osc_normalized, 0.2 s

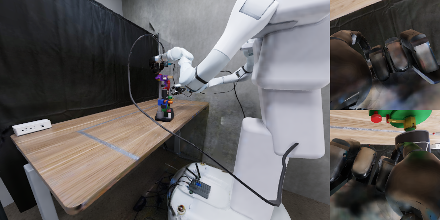R 544 -165 153, 41 60 -69, -91 26 -32, 0, tips -15 -157 236, -17 -163 237, -5 -143 145, 21 -137 143, 37 -147 131. L 642 -46 335, 46 -29 -84, 87 36 35, 0, tips -34 165 220, -38 173 223, -20 155 132, 0 156 130, 15 166 116. Camera 20 779 294, 52 -82 -26, -84 -54 0

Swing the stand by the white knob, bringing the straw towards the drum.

[0.102, -0.020, -0.083, -0.040, 0.138, 0.013, 1.00, 0.000, 0.000, 0.000, 0.000, 0.000, 0.000, 0.000, 0.000, 0.000, 0.000, 0.000, 0.000, 0.000, 0.000, 0.000, 0.033, 0.155, 0.040, 0.028, -0.048, 0.028, 1.00, 0.000, 0.000, 0.000, 0.000, 0.000, 0.000, 0.000, 0.000, 0.000, 0.000, 0.000, 0.000, 0.000, 0.000, 0.000]
